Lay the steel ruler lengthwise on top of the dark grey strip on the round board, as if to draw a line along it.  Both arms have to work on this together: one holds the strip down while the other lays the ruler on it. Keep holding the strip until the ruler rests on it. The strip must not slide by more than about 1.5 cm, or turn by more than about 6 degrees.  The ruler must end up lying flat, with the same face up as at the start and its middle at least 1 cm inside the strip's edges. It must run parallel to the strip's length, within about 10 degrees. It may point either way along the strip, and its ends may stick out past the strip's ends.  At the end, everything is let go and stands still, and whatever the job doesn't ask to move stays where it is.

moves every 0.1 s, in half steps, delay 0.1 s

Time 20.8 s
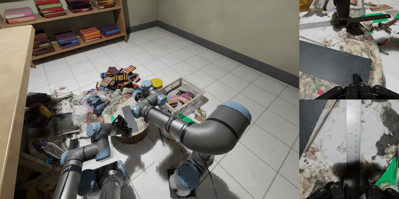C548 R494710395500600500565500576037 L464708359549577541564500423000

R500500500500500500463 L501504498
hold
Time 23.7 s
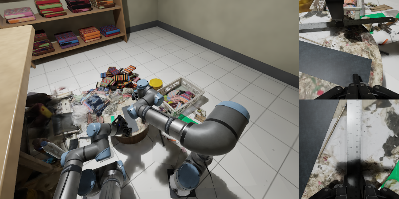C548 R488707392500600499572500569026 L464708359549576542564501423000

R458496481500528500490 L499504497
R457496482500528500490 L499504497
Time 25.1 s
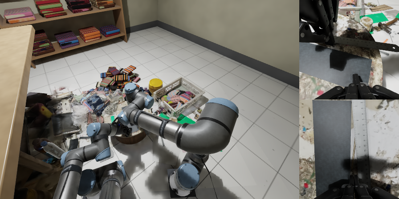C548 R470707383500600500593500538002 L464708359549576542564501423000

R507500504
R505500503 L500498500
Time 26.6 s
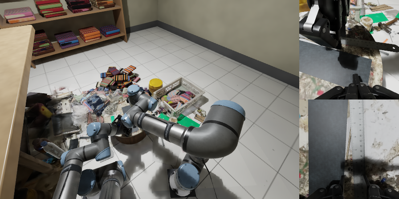C548 R476707380500600500591500542037 L464708359549577541564501423000

R517502487500494500500
R515502488
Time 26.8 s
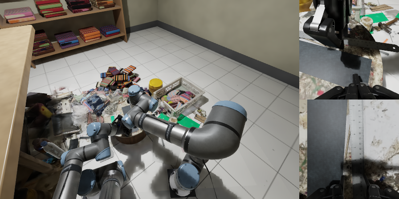C548 R477707379500600500590500543037 L464708359549577541564501423000

R514502490
R514502490
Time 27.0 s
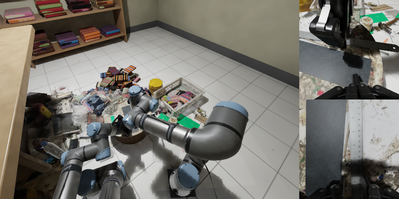C548 R478708378501600500590500544037 L464708359549577541564501423000

R513502491502496501500
R513502491
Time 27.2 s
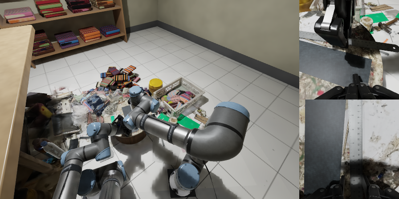C548 R479708378500600500590500545037 L464708359549577541564501423000

R511500493
R508500495
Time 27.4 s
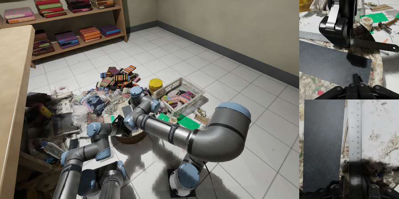C548 R480708377500600500589500545037 L464708360549577541564501423000

R508500495500496500500
R508500495
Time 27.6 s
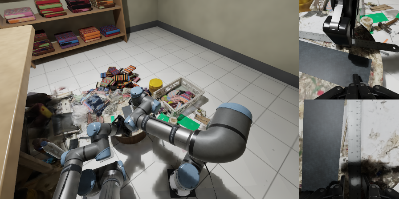C548 R480708377500600500589500546037 L464708360549577541564501423000

R508500495
R506500494
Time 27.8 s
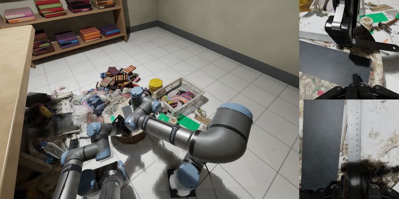C548 R481708377500600500589500546037 L464708360549577541564501423000

R506500494
R506500494
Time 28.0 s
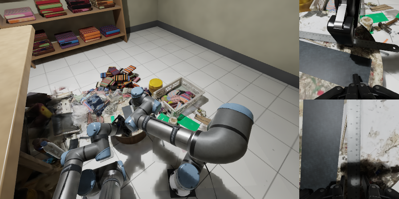C548 R481708376500600500588500547037 L464708360549577541564501423000

R505502496
R502504497
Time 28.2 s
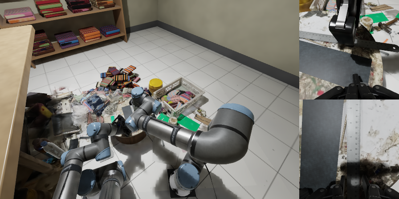C548 R481708376500600500588500547037 L464708360549577541564501423000

R501506498
R500506500
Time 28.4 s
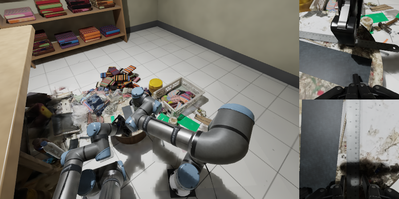C548 R482708376500600500588500547037 L464708360549577541564501423000

R500506500
R500506500
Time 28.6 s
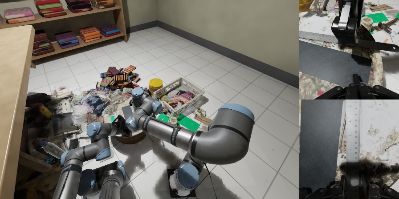C548 R482709376500600500588500547037 L464708360549577541564501423000

R498508499
R498508499
